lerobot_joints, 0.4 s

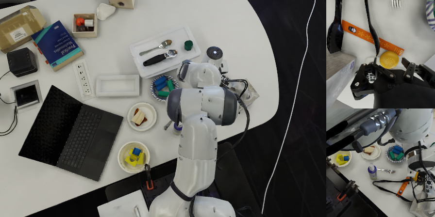R joints -25 63 -8 -93 15 155 16, 534 -340 19, -2 0 -100, 86 51 -2, 88. Camera 97 49 1443, 26 -9 -96, -35 -94 -1
{"j1.pos": -24.6, "j2.pos": 62.8, "j3.pos": -7.6, "j4.pos": -93.3, "j5.pos": 14.8, "j6.pos": 155.4, "j7.pos": 16.5, "grip.pos": 100}

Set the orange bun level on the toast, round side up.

{"j1.pos": -25.7, "j2.pos": 65.3, "j3.pos": -6.8, "j4.pos": -90.2, "j5.pos": 15.0, "j6.pos": 156.1, "j7.pos": 16.1, "grip.pos": 100}
